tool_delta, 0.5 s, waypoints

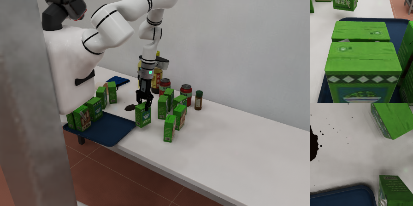R -51 663 1105, -11 99 -11, 72 0 -69, 34. L -366 772 1181, 63 69 -35, -49 0 -87, 0. Camera 788, 0 51 86, 100 0 0

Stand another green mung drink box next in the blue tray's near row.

R438449510498500487466 L500500500500500500500
